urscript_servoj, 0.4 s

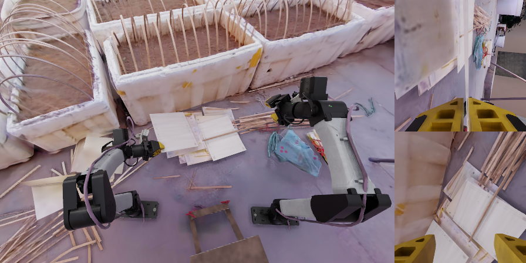R joints 2 82 92 -59 -16 56, 363 -250 305, 61 29 -73, -51 -57 -65, 50. L joints 13 74 31 -22 69 -27, 253 212 131, 36 -87 -33, 14 -30 94, 2. Camera -90 45 832, 53 1 -85, 4 -100 2
servoj([0.0389, 1.4325, 1.6004, -1.0351, -0.2712, 0.9696]) # right
rq_move(120) # right
servoj([0.2309, 1.2900, 0.5442, -0.3925, 1.1996, -0.4755]) # left
rq_move(248) # left

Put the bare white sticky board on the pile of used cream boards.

rq_move(119) # right
servoj([0.1119, 0.8342, 0.7643, -0.7836, 0.7869, -0.9621]) # left
rq_move(255) # left
